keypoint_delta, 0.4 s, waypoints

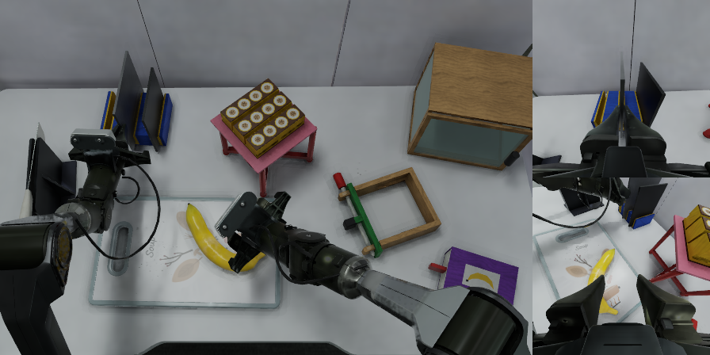R -62 871 309, -51 69 51, 57 -17 80, 49. L -304 896 510, 5 31 95, 100 1 -5, 5. Camera 999, -1 91 41, 100 2 0

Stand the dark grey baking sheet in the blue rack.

R443534454505501510543529488 L500500500495500500505500500
